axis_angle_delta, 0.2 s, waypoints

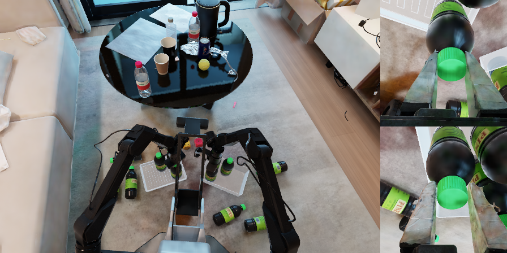R 366 -122 186, -1 0 -100, 90 -43 -1, 30. L 368 81 184, 1 1 -100, 67 -75 0, 30. Camera -80 -4 1309, 53 2 -85, 6 -100 2

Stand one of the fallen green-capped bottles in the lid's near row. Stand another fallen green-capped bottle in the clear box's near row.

right position: 0.0 0.1 -0.1; rotation: 0.78 -0.62 -0.07 0.3; gripper: 1.9
left position: 0.1 -0.1 0.0; rotation: -0.59 -0.80 0.07 0.5; gripper: 1.9
